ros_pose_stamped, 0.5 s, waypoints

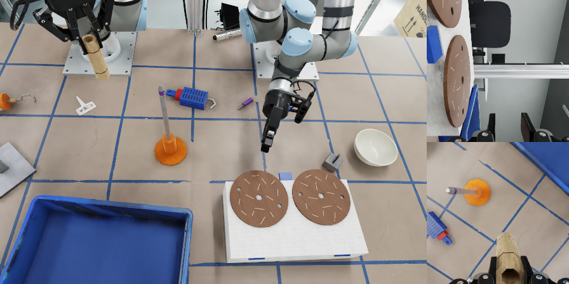R 432 -199 423, 1 0 -100, 58 -82 1, 29. L 516 201 170, 95 -32 0, 0 0 100, 30. Camera 878 10 813, -50 6 -86, 2 100 6
right_pose: {position: {x: 0.4320, y: -0.1987, z: 0.4233}, orientation: {x: 0.953, y: 0.302, z: 0.007, w: 0.001}}
right_gripper: {position: 0.0287}
left_pose: {position: {x: 0.5160, y: 0.2009, z: 0.1702}, orientation: {x: 0.574, y: 0.410, z: 0.414, w: 0.575}}
left_gripper: {position: 0.0302}

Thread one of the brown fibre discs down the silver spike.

right_pose: {position: {x: 0.4325, y: -0.1961, z: 0.4287}, orientation: {x: 0.953, y: 0.302, z: 0.007, w: 0.002}}
right_gripper: {position: 0.0004}
left_pose: {position: {x: 0.5160, y: 0.2010, z: 0.1703}, orientation: {x: 0.574, y: 0.410, z: 0.414, w: 0.575}}
left_gripper: {position: 0.0303}
